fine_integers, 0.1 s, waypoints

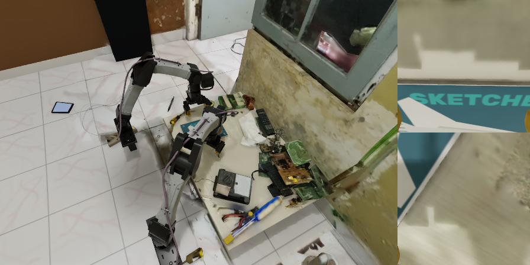R 349 -14 54, -9 9 -99, 55 -82 -12, 94. L 403 211 56, -3 -27 -96, 100 -10 -1, 87. Camera 55 -517 938, 26 54 -80, 90 -44 0
34942,-1387,5431,-28979,-8845,848,9400,40337,21143,5629,21812,19825,-3082,8749

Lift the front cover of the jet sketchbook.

34980,-1343,5481,-29101,-8746,717,9400,40361,21397,3253,21939,19812,-3187,8780
